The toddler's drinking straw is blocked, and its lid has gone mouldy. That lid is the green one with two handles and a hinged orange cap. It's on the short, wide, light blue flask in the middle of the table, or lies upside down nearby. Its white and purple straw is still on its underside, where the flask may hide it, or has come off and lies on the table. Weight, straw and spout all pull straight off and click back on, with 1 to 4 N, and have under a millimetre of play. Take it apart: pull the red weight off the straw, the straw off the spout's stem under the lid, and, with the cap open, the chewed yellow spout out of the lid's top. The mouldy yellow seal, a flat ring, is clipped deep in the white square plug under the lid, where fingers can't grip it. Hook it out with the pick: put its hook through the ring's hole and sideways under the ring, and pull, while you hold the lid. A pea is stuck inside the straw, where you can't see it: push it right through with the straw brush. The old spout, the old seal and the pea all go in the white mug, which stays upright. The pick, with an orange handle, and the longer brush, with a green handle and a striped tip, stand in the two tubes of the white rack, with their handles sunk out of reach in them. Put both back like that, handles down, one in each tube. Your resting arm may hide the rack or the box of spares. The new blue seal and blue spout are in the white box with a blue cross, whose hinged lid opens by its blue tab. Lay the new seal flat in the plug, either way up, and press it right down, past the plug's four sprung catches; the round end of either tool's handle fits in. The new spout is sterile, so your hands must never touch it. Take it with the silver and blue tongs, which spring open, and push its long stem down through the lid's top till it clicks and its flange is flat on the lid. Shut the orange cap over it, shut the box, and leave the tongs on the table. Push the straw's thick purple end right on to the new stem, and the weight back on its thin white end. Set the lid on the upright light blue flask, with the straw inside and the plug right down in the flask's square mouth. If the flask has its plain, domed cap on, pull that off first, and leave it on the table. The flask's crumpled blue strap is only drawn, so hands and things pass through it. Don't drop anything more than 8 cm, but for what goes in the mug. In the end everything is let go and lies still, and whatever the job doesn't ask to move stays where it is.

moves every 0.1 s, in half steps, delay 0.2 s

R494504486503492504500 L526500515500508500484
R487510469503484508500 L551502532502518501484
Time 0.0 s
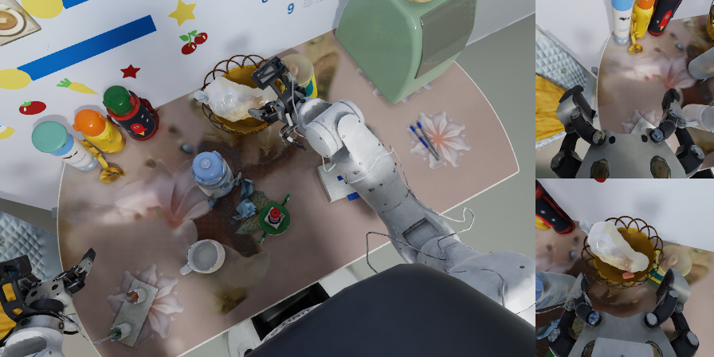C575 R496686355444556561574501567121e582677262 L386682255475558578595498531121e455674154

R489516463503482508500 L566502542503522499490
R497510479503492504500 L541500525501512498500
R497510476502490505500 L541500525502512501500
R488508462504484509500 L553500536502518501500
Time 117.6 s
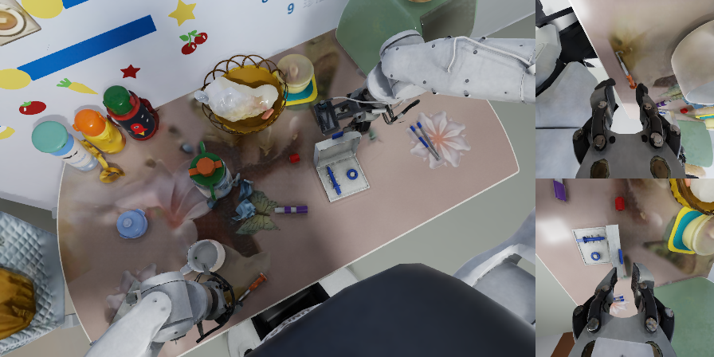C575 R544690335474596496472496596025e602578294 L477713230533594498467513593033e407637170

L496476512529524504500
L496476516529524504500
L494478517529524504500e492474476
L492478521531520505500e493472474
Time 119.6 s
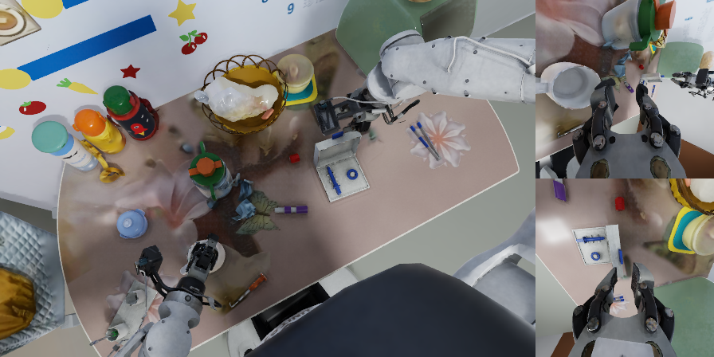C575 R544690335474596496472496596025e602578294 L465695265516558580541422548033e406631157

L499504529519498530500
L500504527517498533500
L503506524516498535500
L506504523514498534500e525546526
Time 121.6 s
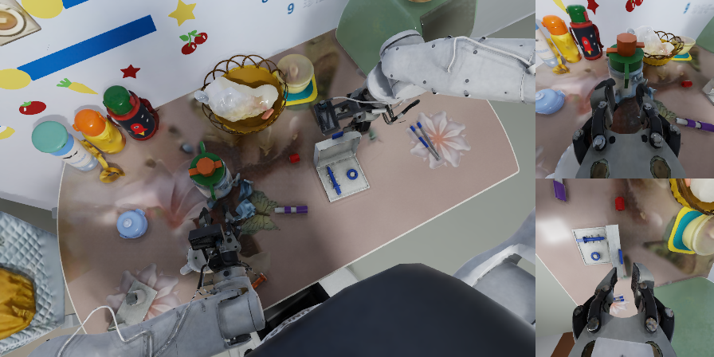C575 R544690335474596496472496596025e602578294 L464697286473518595596499528033e420640206

hold
hold
hold
L496500516
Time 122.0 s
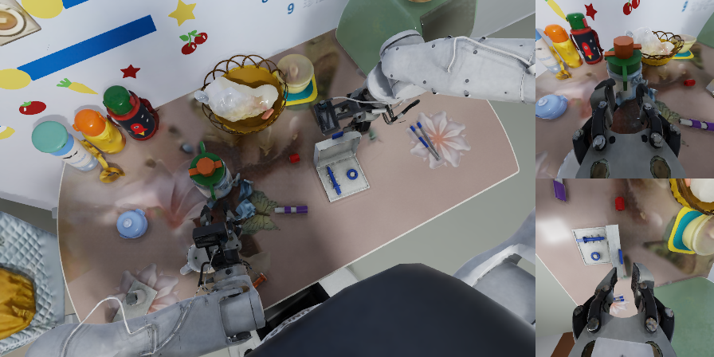C575 R544690335474596496472496596025e602578294 L464697286474517595596503526034e422637210

L492502529
L490500533
L495500520
L496500516
L496502516e499502497
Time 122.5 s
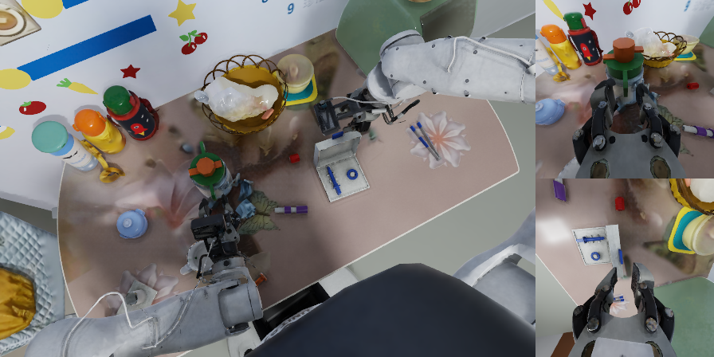C575 R544690335474596496472496596025e602578294 L463698291474517595596502526034e423636212

L496500516e499502497
L492502512
L495502511
L498500513
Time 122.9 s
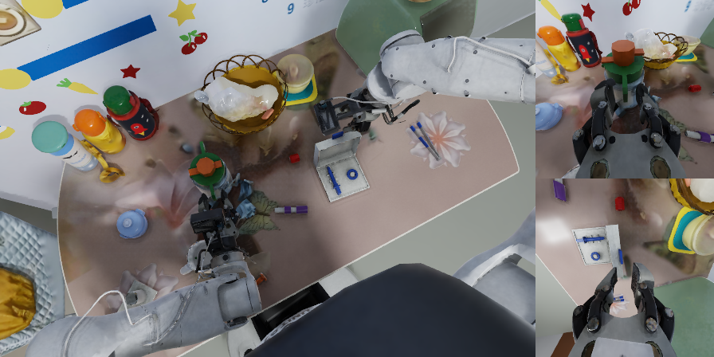C575 R544690335474596496472496596025e602578294 L462698294474517595596503526034e423636213

L497500514
L497500510
L500498504500500500467
L502500501498500499467
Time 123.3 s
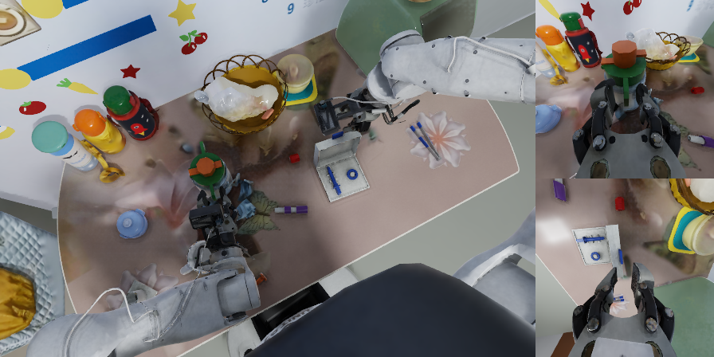C575 R544690335474596496472496596025e602578294 L462699296473517595596503526034e423635214

L502500501500500500480
L502498501500500500493
L502498501500500500493
L502498501500500500493
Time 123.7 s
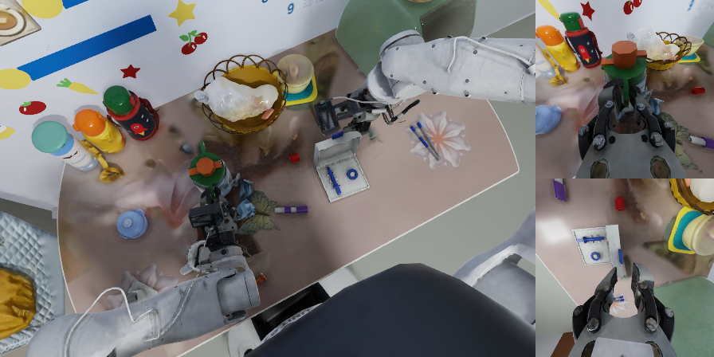C575 R544690335474596496472496596025e602578294 L461699297473517595596503527009e423635214

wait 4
L501482498
L501464498
R495498497499500502500 L498446499501502498493
R490498497498502504500 L497440501
R467494490495506509535 L489438504498510499493
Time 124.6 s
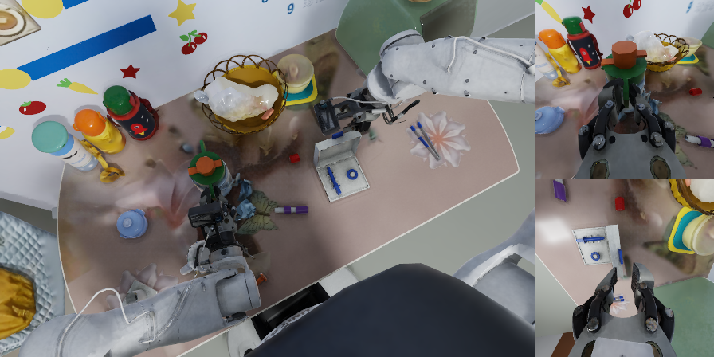C575 R544690335473596496472496596025e602578294 L462694296474518595596503526009e422632214

R446490482495510515535 L484438505496516500493
R435486474493512519524 L477448506495520502493
R432482470490514520506 L481462506493522501493
R438482473490512520500 L479472505492518503493
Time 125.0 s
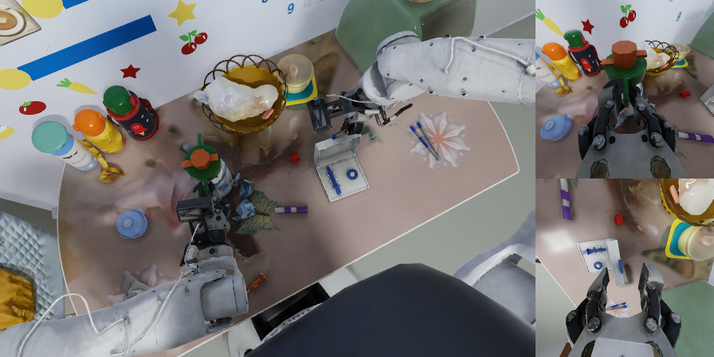C575 R537688333466594495478497597056e602578294 L460684297482521596598502518009e417618213

R441478475488512519500 L482470504492518503493e505402503
R440472472488514519500 L486472502488520501493e509400500
R444472474489514517500 L487472503489520504493
R446466473488514519500 L487472503488520505493
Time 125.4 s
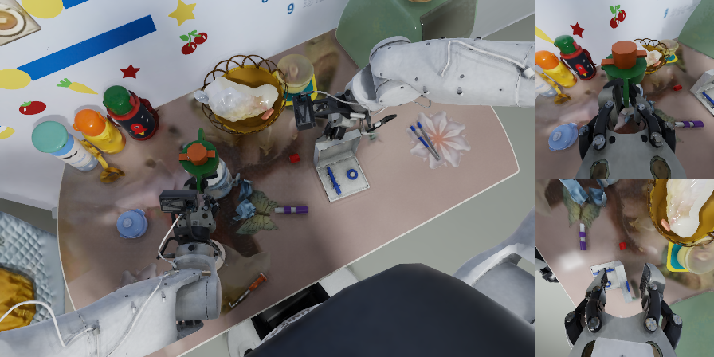C575 R524684329452588493488502599059e602579294 L458679297496528596600502503009e415600213

R445460472486516518500 L487474503487520504493
R450462475487512516500 L487472504488516505493
R452460476489512517500 L486470506487516507493
R450454475486516520500 L486468506486518506493
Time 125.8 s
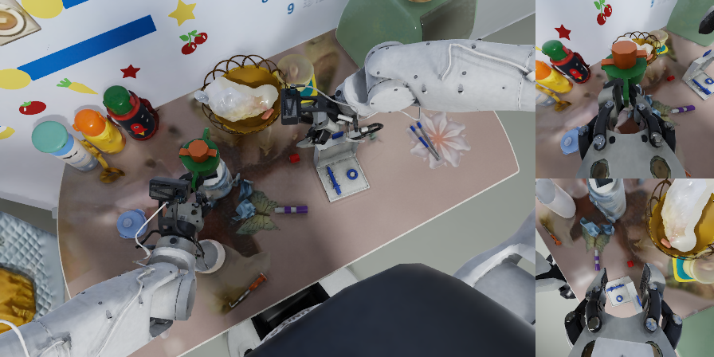C575 R513677323441580491499510599059e603578293 L457674298510538592599504488009e418583210

R455456475486514518500 L485468508489514508493
R448448474486516520500 L476458508487516512493
R438436467484520523500 L472450506482520513493e517436457
R429430464483520525500 L461434507484518519493e519436449
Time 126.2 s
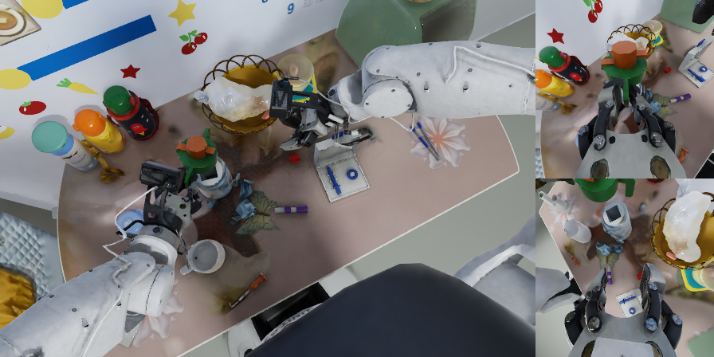C575 R503668319430571491509520598059e604578293 L455670298519549585597506476009e421571206

R425430462483520525500 L459430502484518519493
R423432461483522525500e502512505 L464426495486518520493
R422436456483522525500e495514511 L466424492489516521493
R422436451484522528500 L477428484492516521493
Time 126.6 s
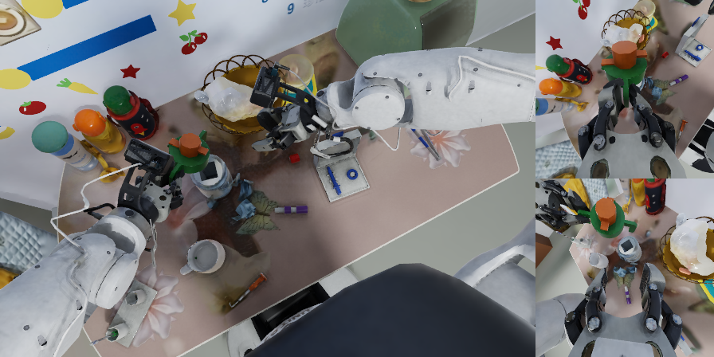C575 R489654313418557496520534592059e605578292 L450659297524563574591512460009e425559197

R423440448485522526500 L483430480492518521493e515468447
R430444444484522523500 L490432475494518521493e512474446
R436444445484522523500 L497428476497516519493
R448444444485522521500 L501432471499518520493
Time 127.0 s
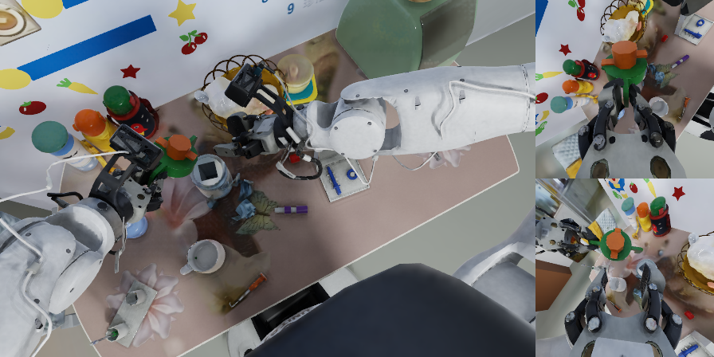C575 R473641306409540508529549582059e601579294 L446646292523573565582521447009e431550188

R456446446485524521500 L497434470501518521493
R474468462491512513500 L496460482501510512493
R491494478 L496484496
R499502497
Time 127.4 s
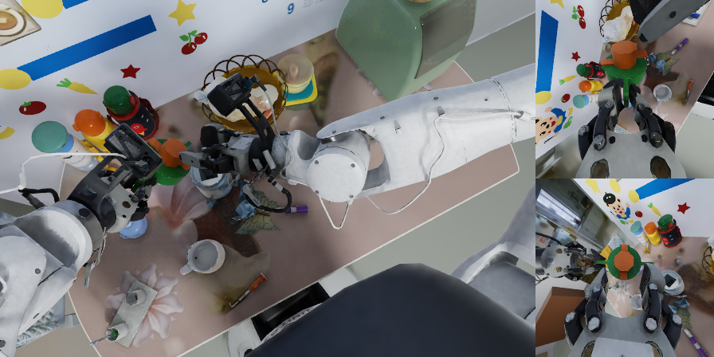C575 R464630297406527521534562571059e594578297 L446634287521576561572530437009e434545178

hold
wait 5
R486506502501502498500
R475510505
R475510505499502497500
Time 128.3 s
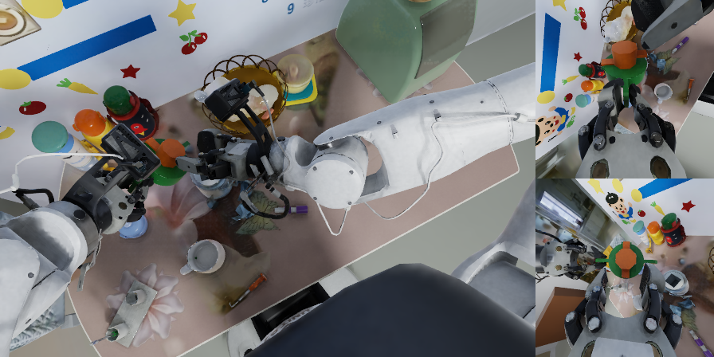C575 R463630296406527521533563570059e593578297 L446633286521576561571531437009e435545177

R484506505
R487504504
R487504504
R487504504500502500500
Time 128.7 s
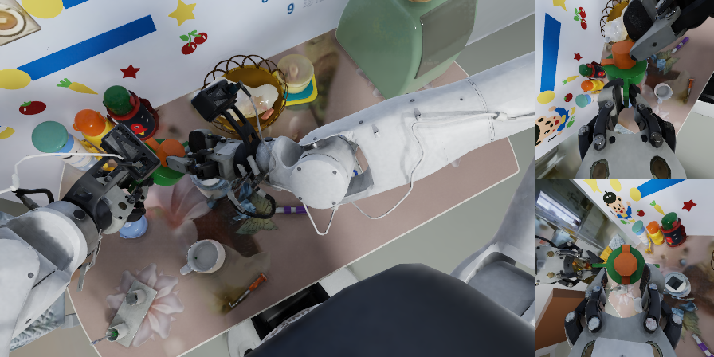C575 R459631297407528521535563570059e587578298 L446633286521576561571531437009e435545177

R487504504
R487504503
R489504504
R492502503501500498494
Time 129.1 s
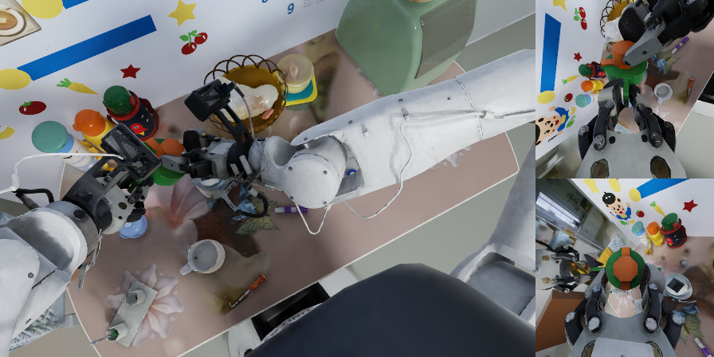C575 R456632297407528522536563570059e584578299 L446633286521576561571531437009e435545177

R496502503501500498494
R499500502500500500488
R501498503500502500488
R502500501500502500488
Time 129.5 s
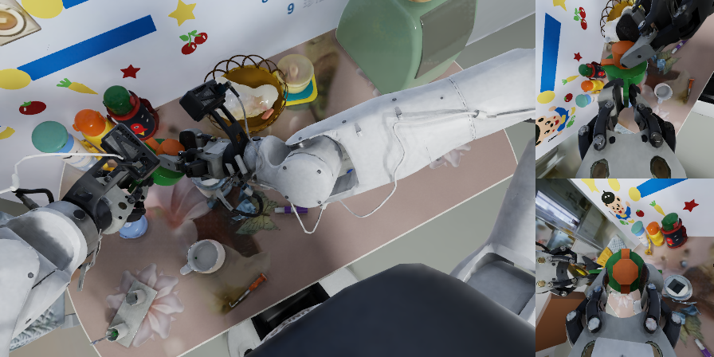C575 R455633298407529522536562570053e582577299 L446633286521576561571531437009e435545177

R500500500500500500488
R499500497500498500488
R501500498500500500494
R501500498500500500494
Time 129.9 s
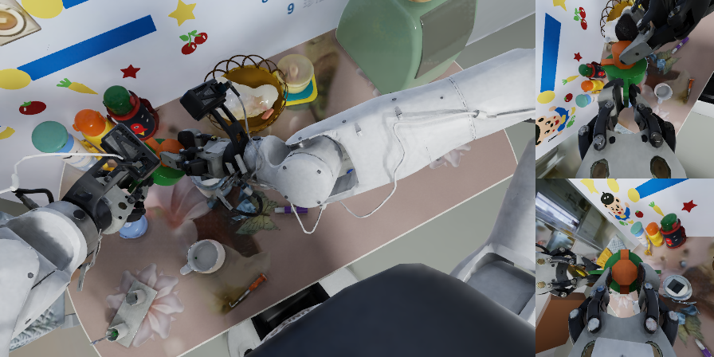C575 R455632298407529523536562569043e582577299 L446633286521576561571531437009e435545177

R501500498500500500494
R501500498500500500504
R501500498
R501500498
R499496502496490491500 L496502500506508510493
R500492504491482482500 L491506500511516519493
R501484512490482479500 L492504503512518520493
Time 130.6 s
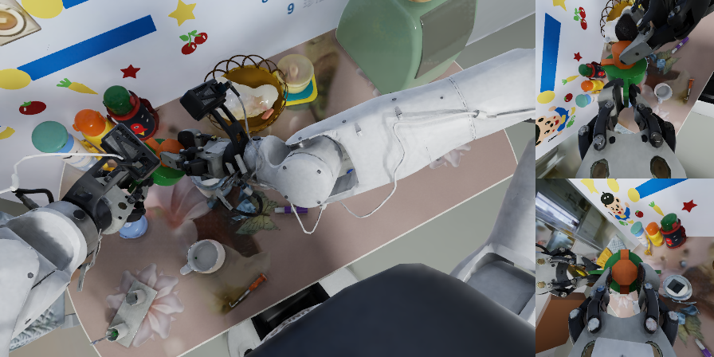C575 R455633298407531521536562569043e583577299 L445633286521577561570532436009e435545177

R500482513490482479500 L491504500512520520493
R498482513489480481500 L491504500512520522493
R495484513489480481500 L491504500512518522493
R495484515490482479500 L490504502512518520493e486508493
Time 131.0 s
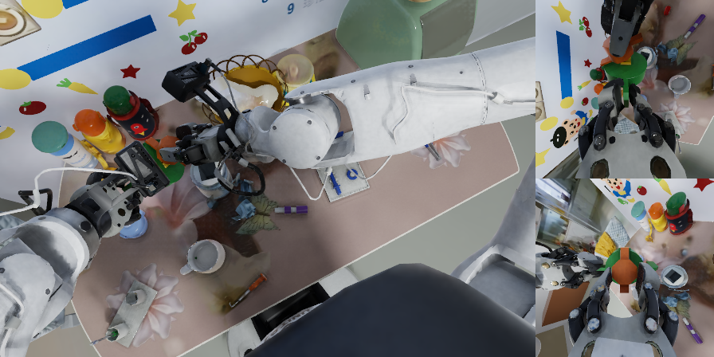C575 R455632299411546505536562569043e584574297 L443634286518574565554548431009e434546176

R495484515490482479500 L490504502512520520493e484510492
R495486515490482479500 L492504503511520519493
R493488514488482478500 L493504501510520521493
R493492510495490488500 L496504500505510512493
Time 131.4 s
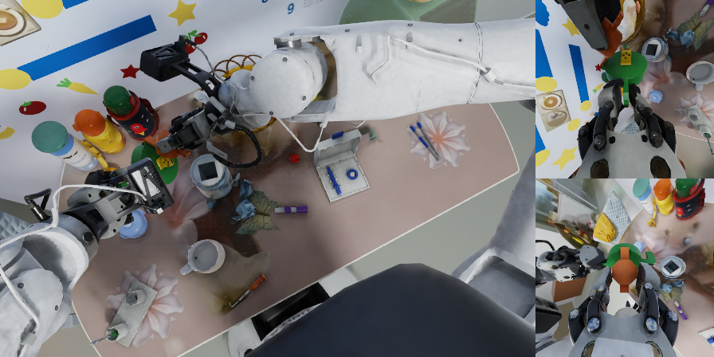C575 R455630301420559488536562569043e580571296 L441635287516571569535561429009e432547175

R491492509494490490500 L496504500506510510493
R493492510490484484500 L496506500508516515493
R491494509495490488500 L496504500505512512493
R491494509495490488500 L497504501507512513493
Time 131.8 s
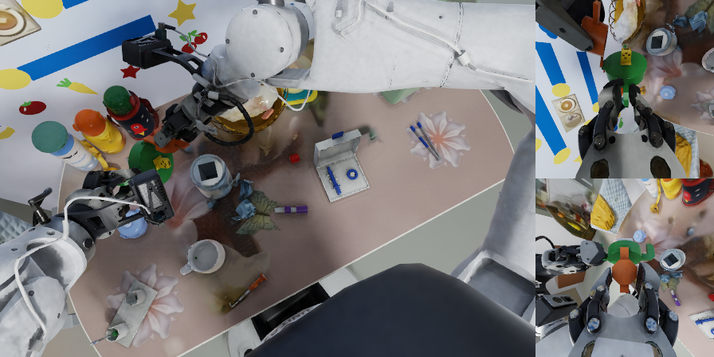C575 R454628302430567476536563569043e572571296 L439635288515568572520569430009e432547175

R493492510491484482500 L497504501509518518493
R491494509493488487500 L497504501505512512493
R491498504 Le490506497
R496498503 L505504498e490506497
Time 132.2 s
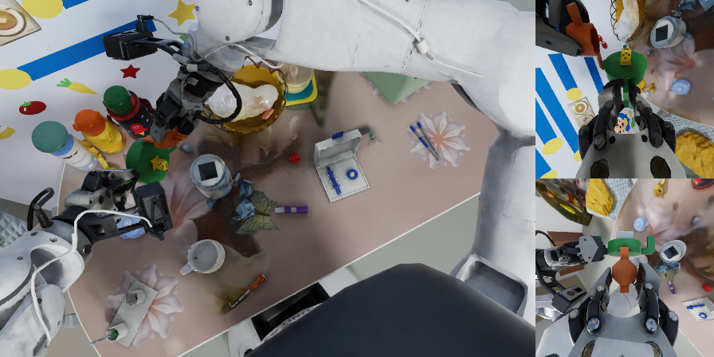C575 R453627303441573465536562569043e563572296 L437635288514566574505574433009e431547175

R496498503 L505502498
R496498503 L505502498
R499498502 L507502499
L507502499
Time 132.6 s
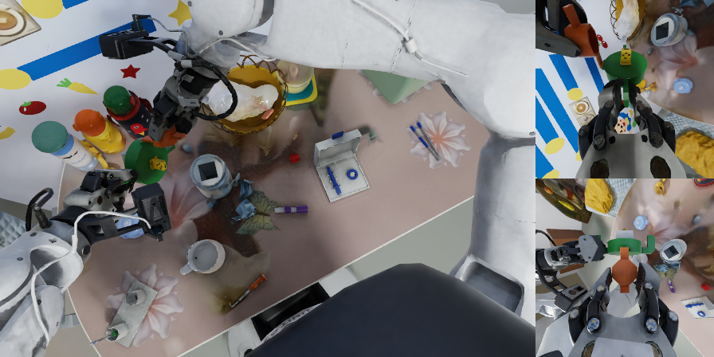C575 R453628304442573464536562569043e560573296 L437635288514566574504574433009e430548175

R499498502 L507502499
R499498502 L507502499
R499496502 L507502499
R499496502 L505500498
R497498501500502500515 L505500498
R497498501502502501515 L505500498
R500498500502500501511
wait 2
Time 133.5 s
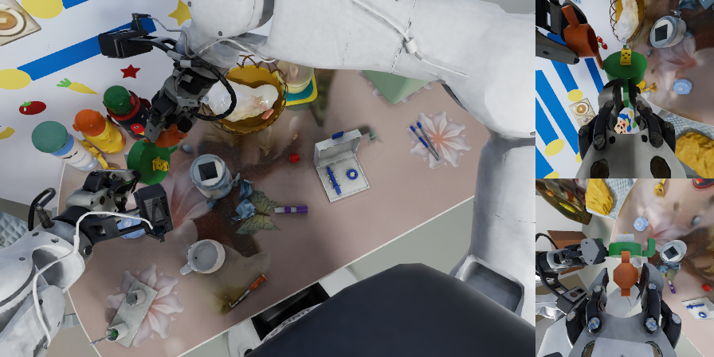C575 R452627304441573465536562569056e560573296 L438635288515566574504574433009e430548175

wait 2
R518482509 L498502499499498497493
R532466516501502503500 L498504499
R538466517505508507494 L497506501497494492493
R540480509507512508494 L495510502495490488493
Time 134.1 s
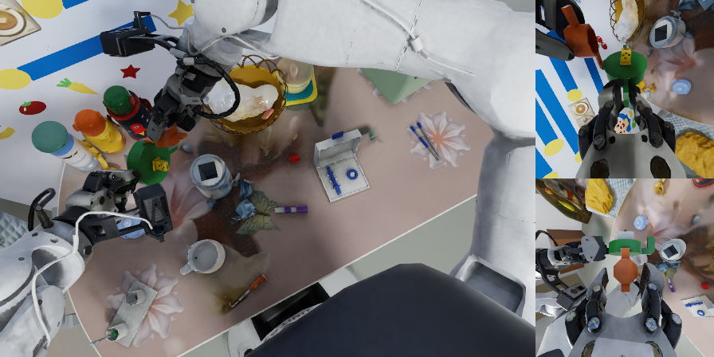C575 R454625304441573465536562569057e563572295 L438635288515566574505574433009e430548175

R542498497512516513488 L496508507493486483493
R541512489514520516488 L500504509492484476493
R533528479515518514488 L511500514492486476493
R520534479513516513488 L516496517493488478493
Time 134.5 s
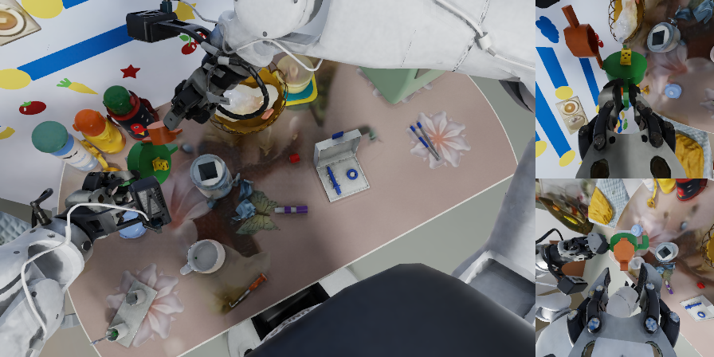C575 R461622306432569477538561570046e576569294 L438637288516568572518569430009e429549176

R513528479509512509488 L515496514495492484493
R506524488506508505492 L516496513496496487493
R497520492506506505500e512514506 L518496514496496489493
R498520495504506504500e509514509 L516494513497496492493
